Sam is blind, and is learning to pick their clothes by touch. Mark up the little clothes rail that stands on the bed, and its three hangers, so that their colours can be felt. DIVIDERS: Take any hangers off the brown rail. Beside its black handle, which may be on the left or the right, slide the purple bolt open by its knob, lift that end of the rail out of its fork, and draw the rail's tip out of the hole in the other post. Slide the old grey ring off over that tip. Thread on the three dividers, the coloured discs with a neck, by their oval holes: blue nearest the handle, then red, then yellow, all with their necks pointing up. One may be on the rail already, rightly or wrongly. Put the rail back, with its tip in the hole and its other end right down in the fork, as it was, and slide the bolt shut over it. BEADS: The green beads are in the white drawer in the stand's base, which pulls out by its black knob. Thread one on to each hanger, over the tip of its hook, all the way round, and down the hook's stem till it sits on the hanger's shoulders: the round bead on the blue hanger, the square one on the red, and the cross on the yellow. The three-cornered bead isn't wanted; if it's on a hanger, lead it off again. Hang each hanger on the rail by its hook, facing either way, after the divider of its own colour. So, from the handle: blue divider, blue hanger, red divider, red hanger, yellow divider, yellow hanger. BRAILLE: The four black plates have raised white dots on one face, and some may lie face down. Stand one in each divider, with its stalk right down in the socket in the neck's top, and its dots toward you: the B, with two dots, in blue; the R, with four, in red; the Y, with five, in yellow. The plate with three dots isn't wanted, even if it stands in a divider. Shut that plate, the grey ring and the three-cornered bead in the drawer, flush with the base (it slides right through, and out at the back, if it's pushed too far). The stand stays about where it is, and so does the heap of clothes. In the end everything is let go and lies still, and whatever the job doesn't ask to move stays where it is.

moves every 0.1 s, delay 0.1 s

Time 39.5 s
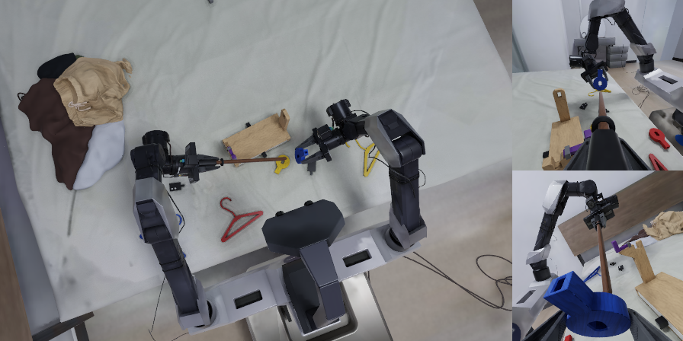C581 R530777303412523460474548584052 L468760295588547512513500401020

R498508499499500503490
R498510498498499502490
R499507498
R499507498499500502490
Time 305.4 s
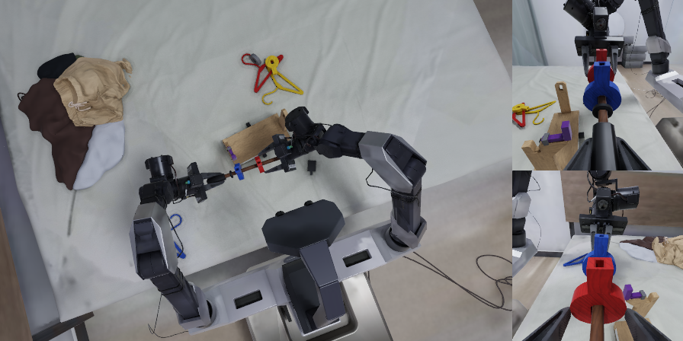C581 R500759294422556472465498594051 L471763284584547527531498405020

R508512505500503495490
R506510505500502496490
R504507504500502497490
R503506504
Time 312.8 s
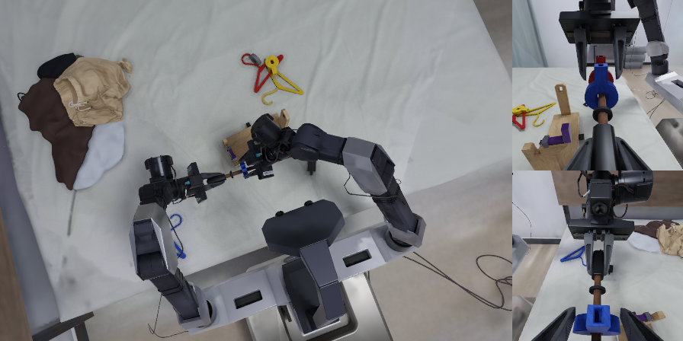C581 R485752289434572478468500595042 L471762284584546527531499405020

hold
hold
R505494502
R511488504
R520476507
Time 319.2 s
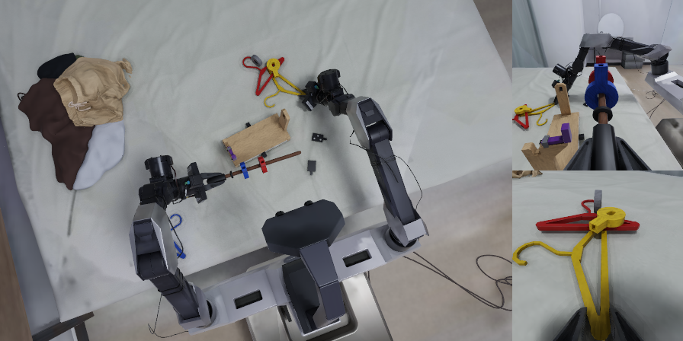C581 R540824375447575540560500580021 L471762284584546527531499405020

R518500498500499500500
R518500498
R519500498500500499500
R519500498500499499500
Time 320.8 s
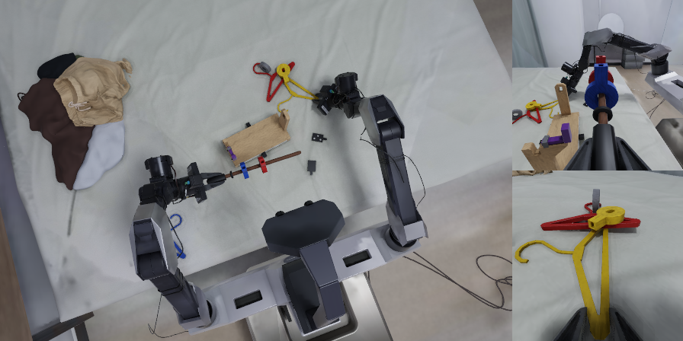C581 R552824370445575537555500584021 L471762284584546527531499405020

R506500502
R505500502
R503500501
hold
hold
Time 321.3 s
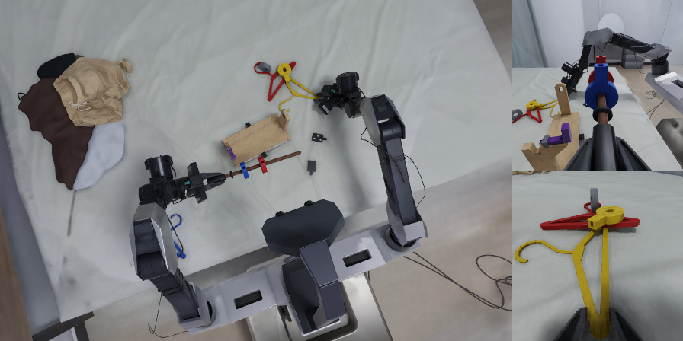C581 R554824371445575537556499583021 L471762284584546527531499405020

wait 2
R503499500500499500500
R505499499
R509499498499498500500
R509499497
R510499497500498500500
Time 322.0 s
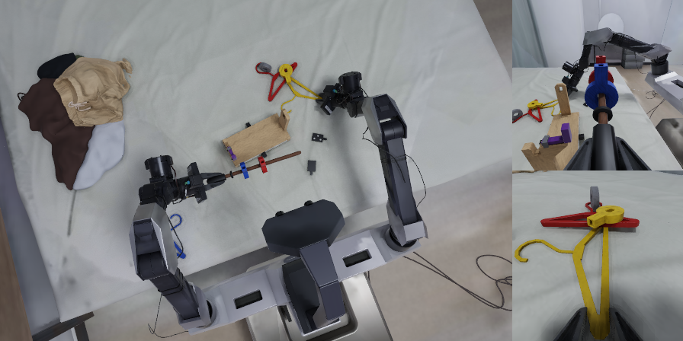C581 R556824370445576536554499584021 L471762284584546527531499405020

R510499496
R510499497500498501500
R510499497
R511499497499498501500
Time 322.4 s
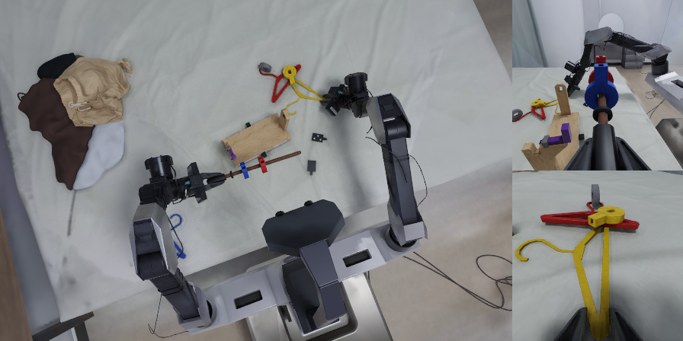C581 R561824369445576535552499585021 L471762284584546527531499405020

R510499496
R510499497500498500500
R510499497
R510500497500498501500
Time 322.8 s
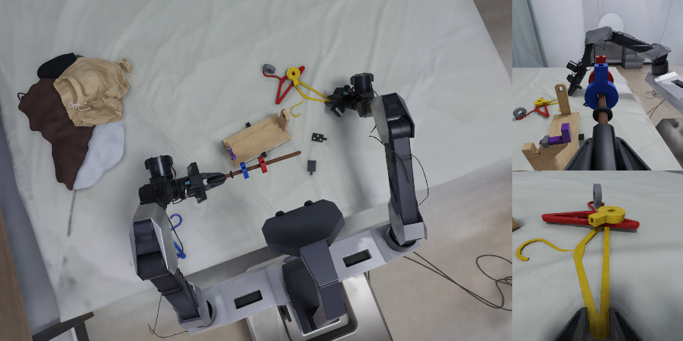C581 R565824368444576533550499587021 L471762284584546527531499405020

R511500497
R511499497499498500500
R510500498
R506500499
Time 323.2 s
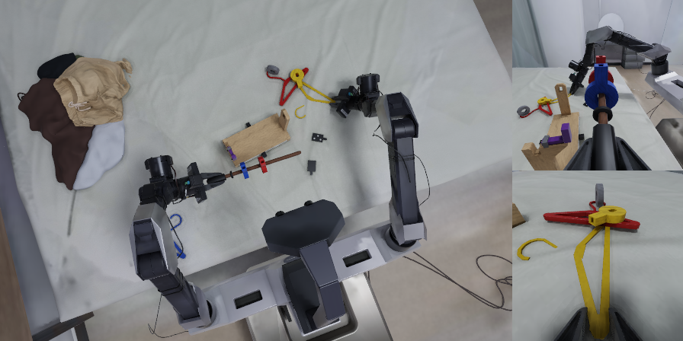C581 R569824367443576531548499588021 L471762284584546527531499405020

R505499499500499501500
R505500498
R506500498500498501500
R506499499
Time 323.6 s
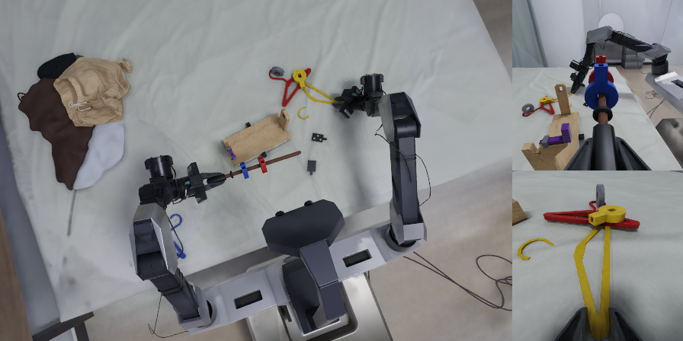C581 R572824366442576531546499589020 L471762284584546527531499405020

R506499499
R503500500
hold
hold
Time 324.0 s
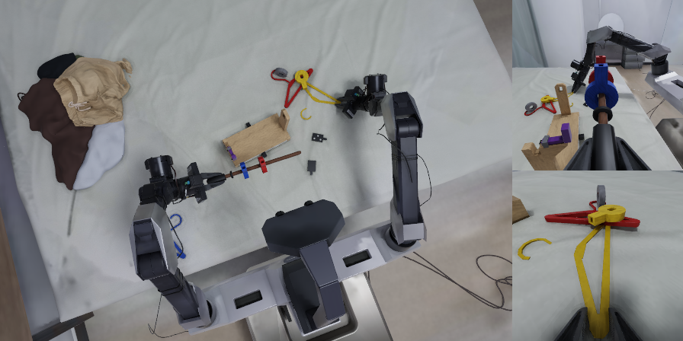C581 R574824366442576530546500589020 L471762284584546527531499405020

hold
hold
hold
hold
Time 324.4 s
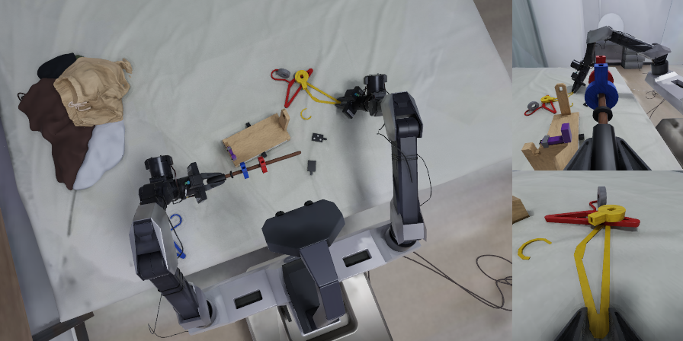C581 R574824366442576530546500589020 L471762284584546527531499405020

hold
hold
hold
hold
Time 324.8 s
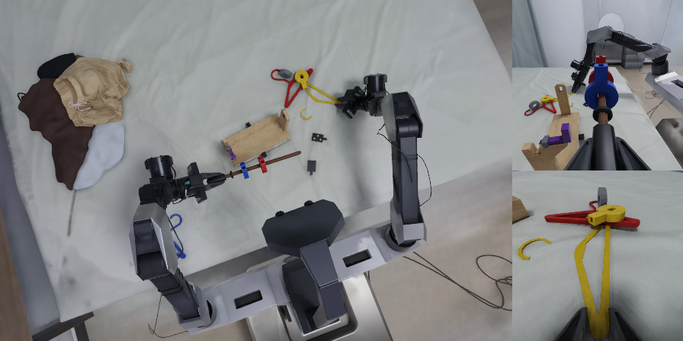C581 R574824366442576530546500589020 L471762284584546527531499405020

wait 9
R502500499
R504500499
R507500498500499500500
R510499498
R512499498
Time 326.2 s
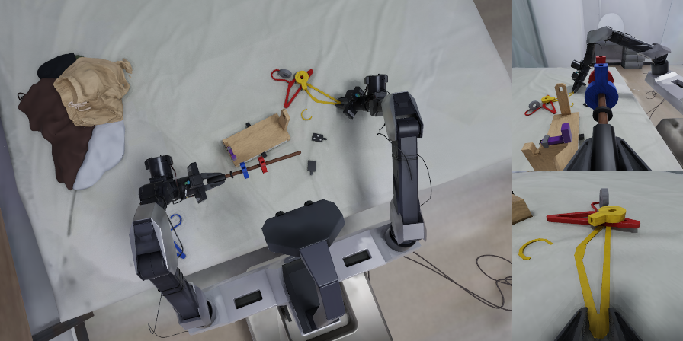C581 R575824365441575529544500590020 L471762284584546527531499405020

R513499498
R513499498
R513499499500500499500
R513500499
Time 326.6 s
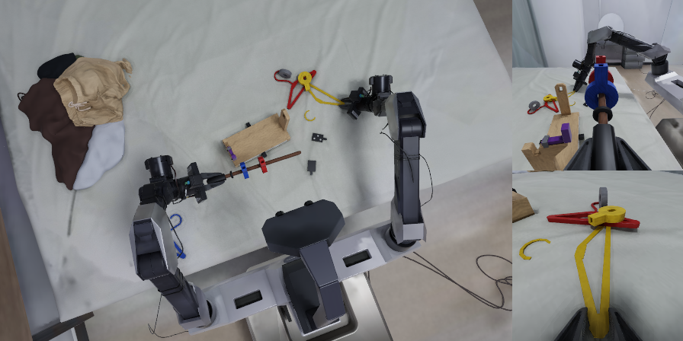C581 R578824365440575529543500590020 L471762284584546527531499405020

R513499499
R513500499
R512501498
R509501498
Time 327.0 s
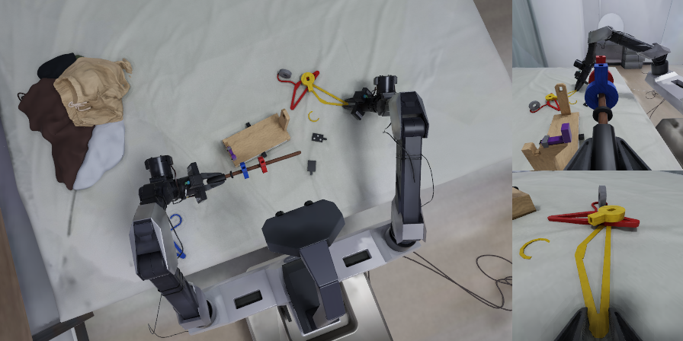C581 R582824364440575529543499590020 L471762284584546527531499405020

R509501499
R511500499499500499500
R511500499
R509501500
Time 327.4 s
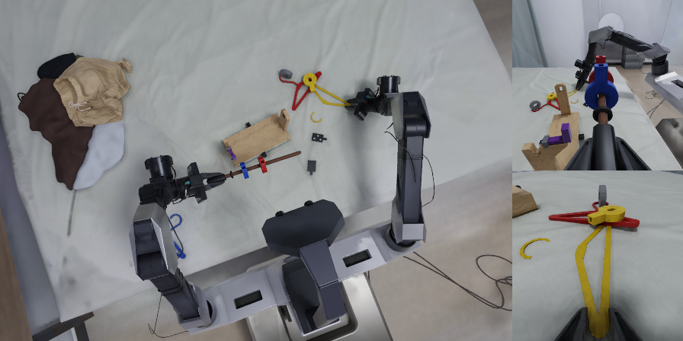C581 R584824364440575528542500591020 L471762284584546527531499405020

R508501500
R507500500
R506500500
R504500500
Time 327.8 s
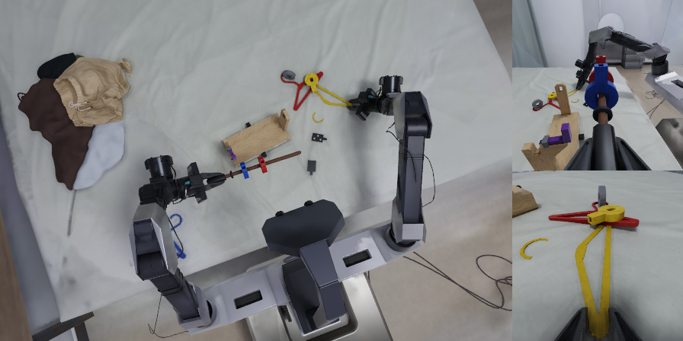C581 R585824364440575528542500591020 L471762284584546527531499405020

R504501500
R504501500
R504500500
R504500500
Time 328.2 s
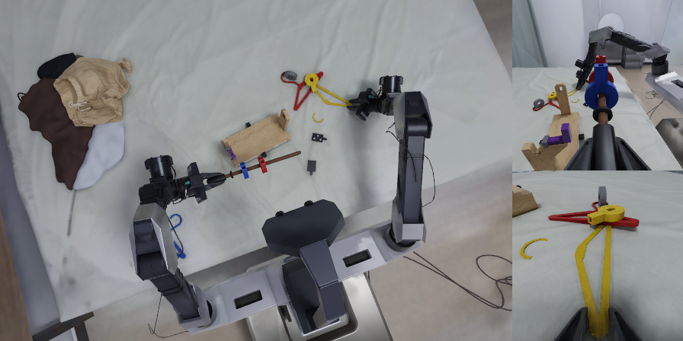C581 R586824364440575528542500591020 L471762284584546527531499405020

R503501500
hold
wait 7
R503499499
R505497497
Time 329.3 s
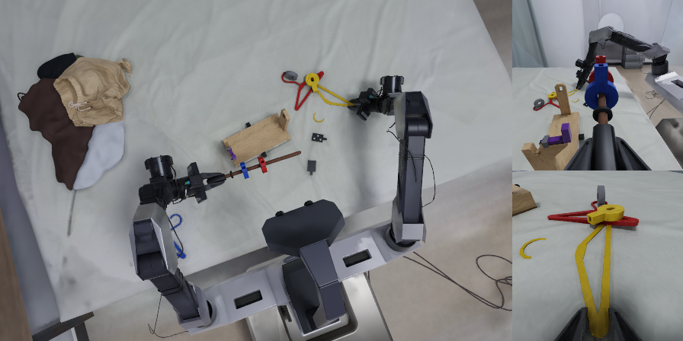C581 R586824364441575528543500590020 L471762284584546527531499405020

R508498495
R509498495
R509498495
R509498494
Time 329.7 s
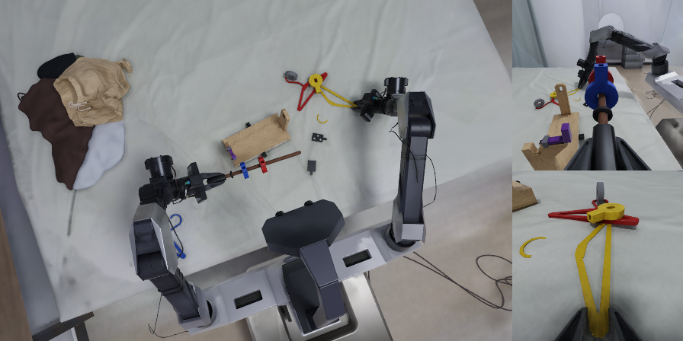C581 R590824362442576529543499590020 L471762284584546527531499405020

R509498494
R509498494
R509498495
R509498495
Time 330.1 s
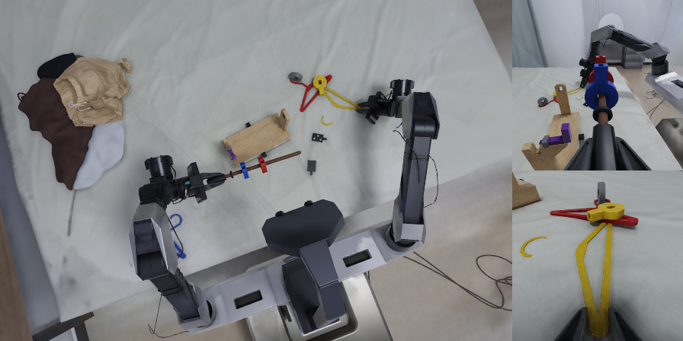C581 R595824360442576529543499590020 L471762284584546527531499405020

R509498494
R509498494
R509498494
R508498495
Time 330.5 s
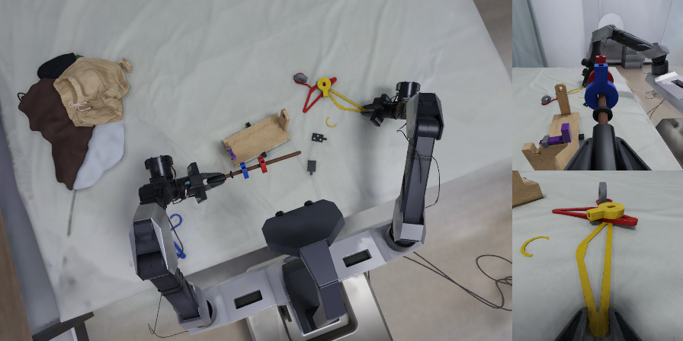C581 R599824358442576529543499590020 L471762284584546527531499405020

R508498495
R509498495
R509499494
R508500494
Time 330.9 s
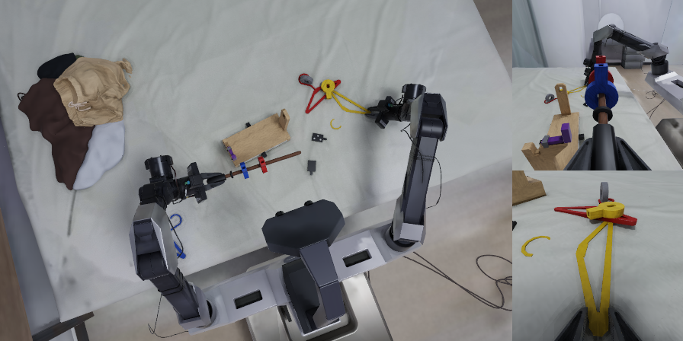C581 R604824355442576528543499590020 L471762284584546527531499405020

R504500496
R503499497
R504499497
R505500497
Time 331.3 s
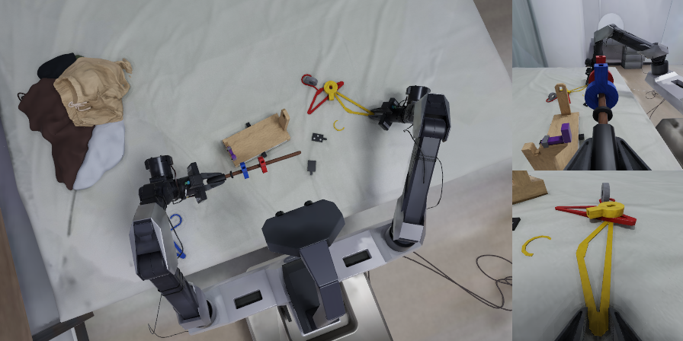C581 R607824354442576529543499590020 L471762284584546527531499405020

R502500498
R502499498
R503499497
R502500498
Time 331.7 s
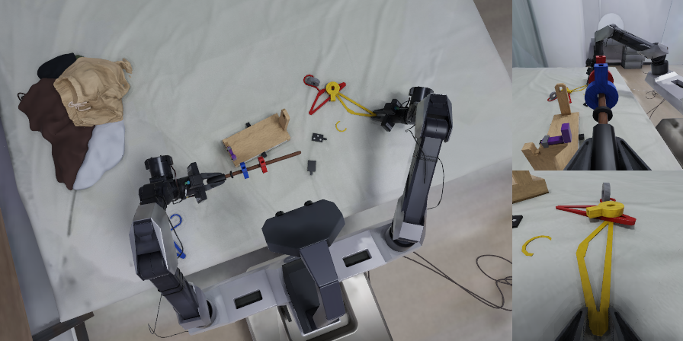C581 R609824353442576529543499590020 L471762284584546527531499405020

hold
R498499500
R497499500
R497500500
R497500500
R498499500
R498499500
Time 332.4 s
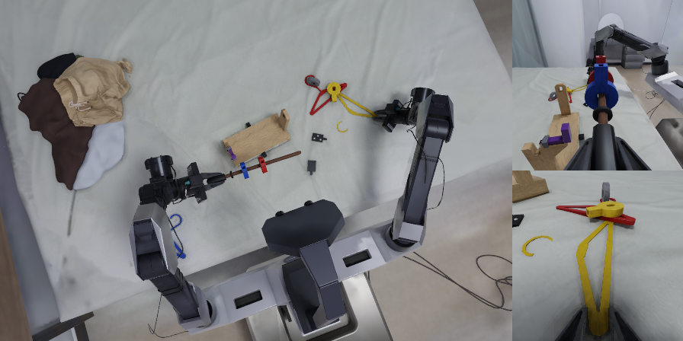C581 R610824353442576529543499590019 L471762284584546527531499405020

R498500500
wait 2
R504499499
R509499498
R515499495
R520499494
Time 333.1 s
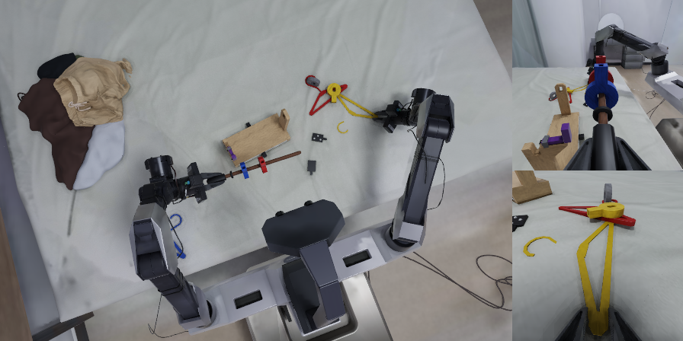C581 R610824351440575528542500591019 L471762284584546527531499405020

R517499497
R515499498
R513499498
R513499497
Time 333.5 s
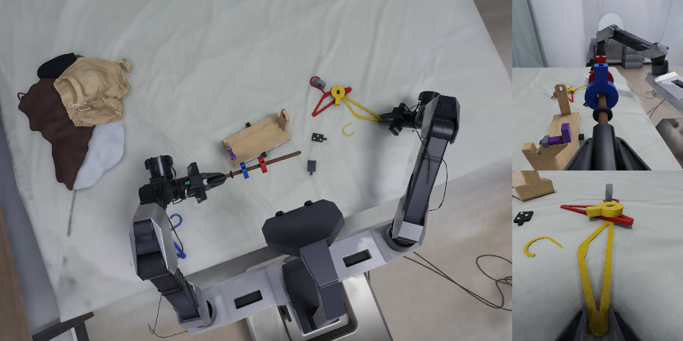C581 R615824349440575527543501591019 L471762284584546527531499405020

R512499498
R509499500
R509499501
R510499500
